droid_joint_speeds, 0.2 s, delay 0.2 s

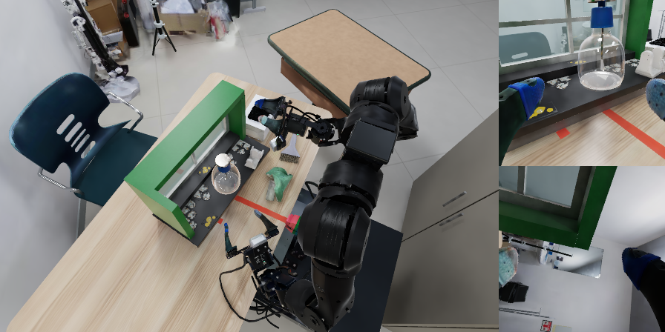R joints -32 34 -9 117 -83 -7 -25, 291 -189 263, 100 2 -1, 1 27 96, 91. L joints 16 -21 21 57 4 -13 -70, 207 98 130, 78 -60 17, -60 -80 -5, 91. Camera 66 328 902, 22 -45 -87, -90 -44 0

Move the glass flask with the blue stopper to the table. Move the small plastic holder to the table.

[-0.02, -0.40, -0.11, 0.06, 0.60, 0.01, -0.04, 0.00, 0.14, -0.09, -0.08, 0.76, -0.13, -0.15, 0.92, 0.11]
